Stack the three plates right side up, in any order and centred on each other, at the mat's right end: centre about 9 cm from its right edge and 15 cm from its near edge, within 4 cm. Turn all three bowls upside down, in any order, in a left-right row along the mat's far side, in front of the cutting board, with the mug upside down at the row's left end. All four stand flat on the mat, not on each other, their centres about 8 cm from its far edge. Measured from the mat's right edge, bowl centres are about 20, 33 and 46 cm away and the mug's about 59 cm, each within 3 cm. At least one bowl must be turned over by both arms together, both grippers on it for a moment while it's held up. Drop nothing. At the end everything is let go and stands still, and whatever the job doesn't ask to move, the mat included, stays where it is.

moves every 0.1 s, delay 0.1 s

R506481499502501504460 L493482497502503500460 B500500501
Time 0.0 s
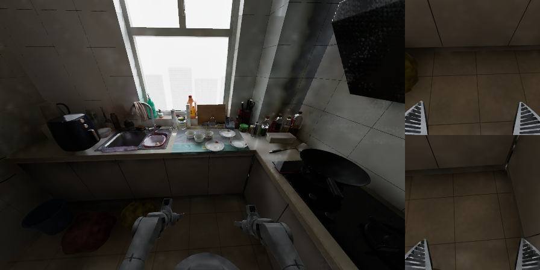C531 R568723341502589545600499497119e554612228 L452717350503586551600497500119e438612231 E500530

R512461497503502508460 L485463494505505499460
R516453494504503509460 L480456490506506499460
R514453493504503509460 L479457488506506499460
R513453493503502510460 L481456489505507499465
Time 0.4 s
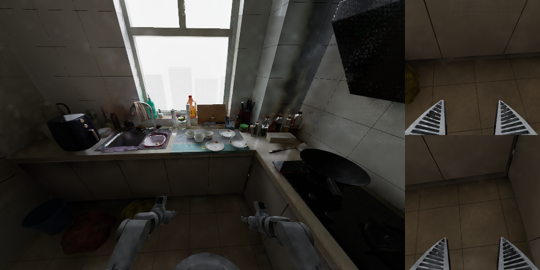C531 R573708341495586550599509494056e558612224 L447702349507582556600496493056e431609223 E500530

R513453493503502510481 L481456488505507499488
R513453494504502509500 L481456489506507499500
R512453494504503509500 L482457489506507499500
R512453494504503510500 L483456490506507499500
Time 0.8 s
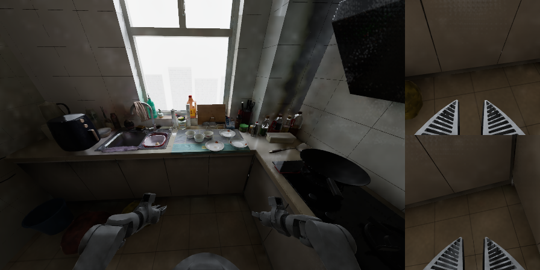C531 R579688339485582555597523491026e563611220 L439684346514577562599495484031e421603213 E500530

R512452495504502510500 L484455490506507499500
R512453495504502510500 L484456490505507499500
R512452496504502510500 L485456490505507499500
R518452493503503508500e553486485 L485455491506507499500
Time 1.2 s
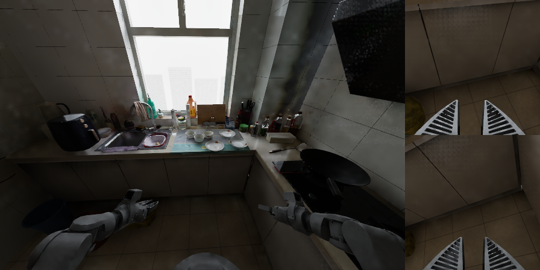C531 R583669338476575561592538490026e570610219 L431666343521571567597495474031e413595204 E500530

R520450492503503508500e550484485 L485456491506507499500
R522448492503503509500e545483487 L485456490506507499500
R522449493503503509500e538483490 L485456491506507499500
R519454494503503509500 L485456491506507499500
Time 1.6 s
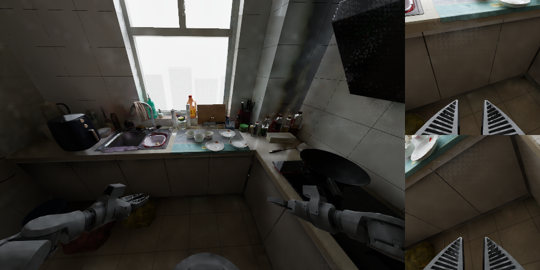C531 R589648336468568566586550489026e587605214 L424647340528565571594496466031e408586197 E500530

R517456495504503509500 L485456491506507499500
R516457494503502509500e526481488 L485456491506507499500
R515456494503502509500e530475483 L485456491506506498500
R518456495503503508500 L484456492506506498500
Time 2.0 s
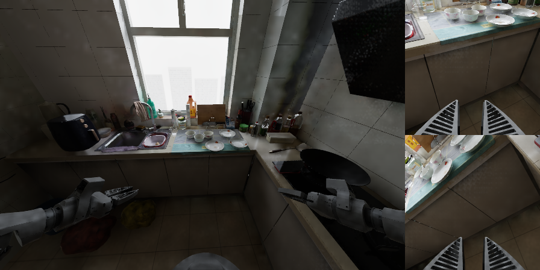C531 R595629335462559571577563490026e597599212 L417629336536558573590499457031e405580193 E500530

R517457494503503509500 L484456492506507499500
R511476496501502505500e516480486 L490474496503504500500
R505495498e509487489 L498492499
R500501498
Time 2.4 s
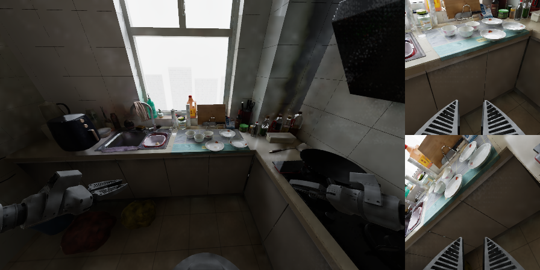C531 R601615334460553575571569489026e605592207 L412616334541553574587501451031e403576191 E500530

hold
hold
hold
hold
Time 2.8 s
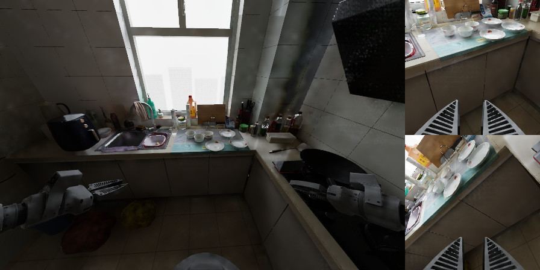C531 R601615333460553574571569489026e606591206 L412615334541553574587500451031e403576192 E500530

hold
B505501500
B510501500
B515501500
B519502500
B521502500
B522502500
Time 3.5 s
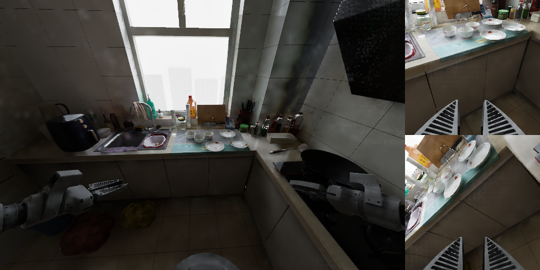C531 R602613336459553574571570489026e607589208 L414613336541553574587500451031e405574193 E500530

B522503500
B522503500
B522503500
B522503500
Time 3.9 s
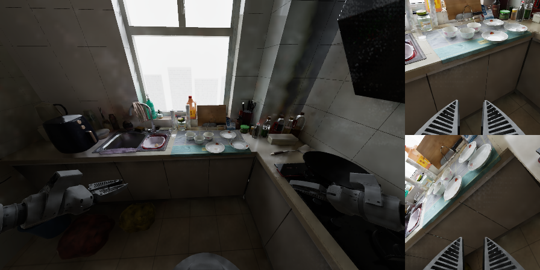C531 R599615330460553575571570488026e603591203 L411615333542553573587500450031e400576191 E500530

B522503500
B522503500
B522503500
B522503499
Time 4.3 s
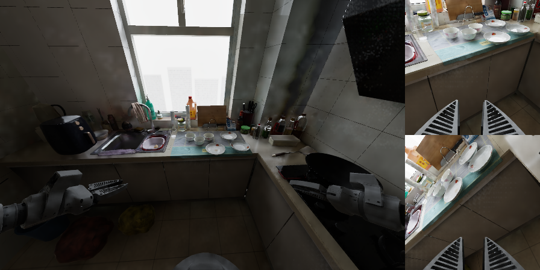C530 R600613334459553574571570489026e606589207 L412613334541553574587500451031e404574191 E500530

B522503499
B522503500
B521503500
B521502500
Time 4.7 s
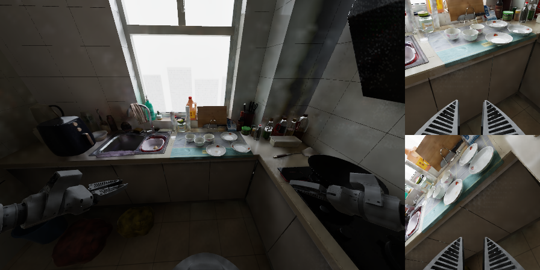C531 R600613335459553574571570490026e606588207 L412613335541553574587500451031e404574192 E500530

B521502500
B522502500
B522503500
B522503500
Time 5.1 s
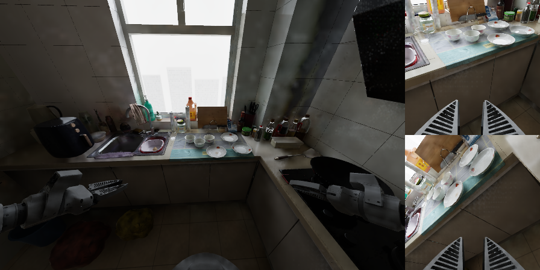C530 R600613335459553574571570489026e606589207 L412613336541553574587500451031e403574193 E500530

B522503500
B522503500
B522503500
B522503500
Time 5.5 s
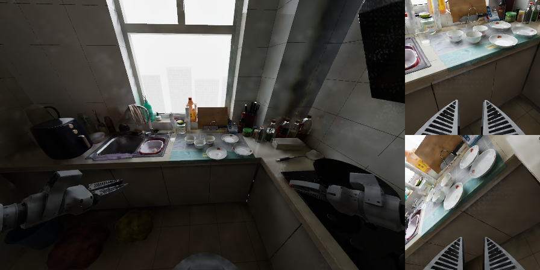C530 R599613337459553574571570490026e606589209 L411613336541553574588500452031e403574193 E500530

B522503500
B522503500
B522503500
B522503500
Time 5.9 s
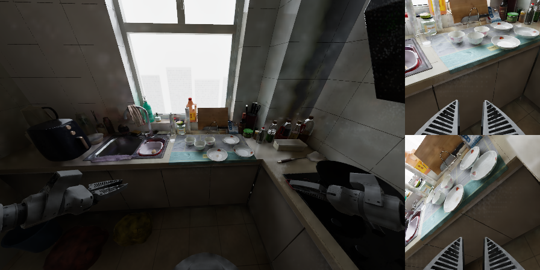C531 R601615336459553574571570490026e607590208 L413615336541553574587500451031e405576193 E500530

B522503499
B522503499
B522503500
B522503500
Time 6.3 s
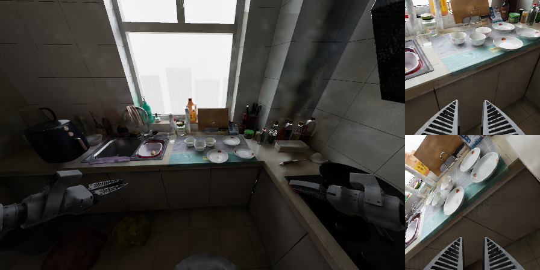C530 R599614334460553575571570489026e604589207 L411614336542553574587500451031e402575193 E500530

B522503500
B522503500
B522503500
B521503500
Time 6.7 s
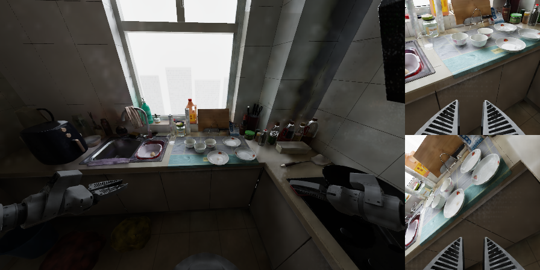C530 R599612337459553574571570489026e605587210 L411612338541553574587500451031e402573195 E500530

B521503500
B521502500
B522502500
B522502499
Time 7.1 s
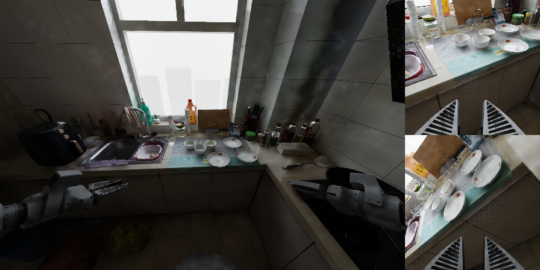C530 R599612335459553574571570490026e606587208 L411612335541553574587500451031e403573192 E500530

B522503500
B522503500
B522503500
B522503500
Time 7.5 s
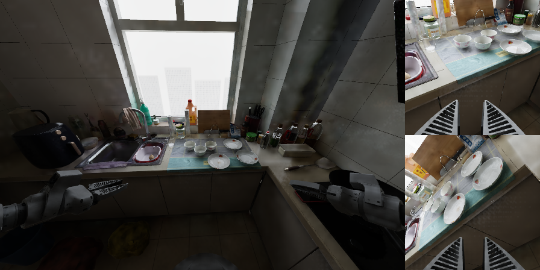C530 R602613336459553574571570489026e607588208 L413613336541553574587500451031e405574193 E500530

B522503500
B522503500
B522503500
B522503499
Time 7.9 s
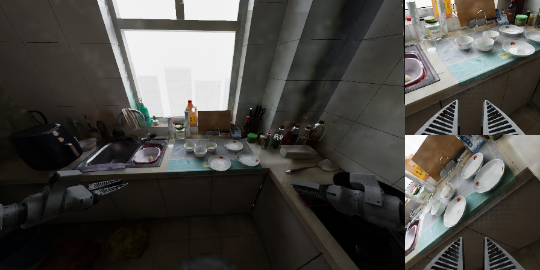C530 R601612333459553574571570490026e607587206 L413612333541553574587500451031e405573190 E500530

B522503499
B522503500
B522503500
B522503500
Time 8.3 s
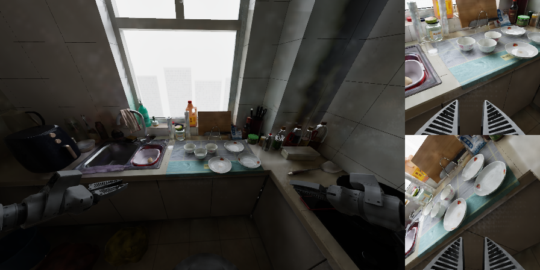C530 R600612336459553574571570490026e606587208 L412612335541553574587500452031e404573193 E500530

B522503500
B522503500
B521503500
B521503500
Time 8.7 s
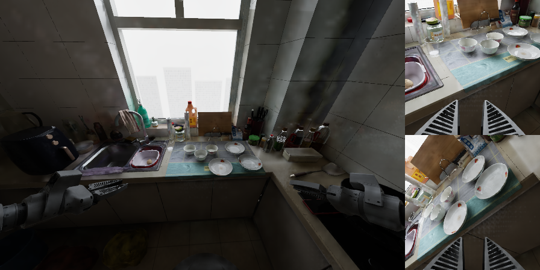C531 R599611331459553574571570489026e605587204 L411611331541553574587500451031e403572188 E500530

B521503500
B522503500
B522503500
B522503500
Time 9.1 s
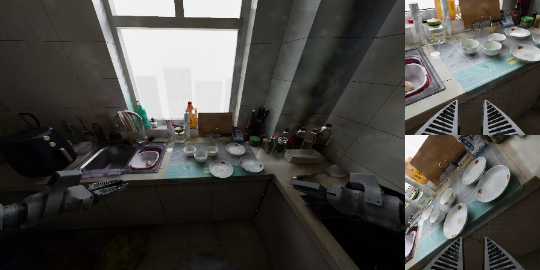C530 R595612334458553574571570490026e602587206 L407612332540553574588500452031e399573189 E500530

B522502499
B522502500
B522502500
B522503500
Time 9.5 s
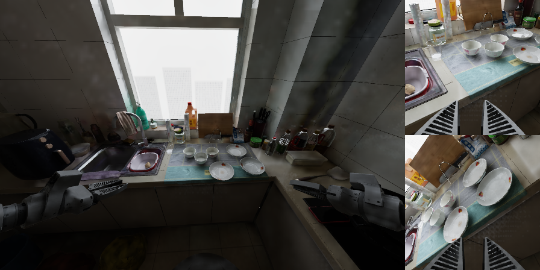C531 R600613335459553574571570490026e606589208 L412613335541553574587500451031e404574192 E500530

B522503500
B522503499
B522503500
B522503500
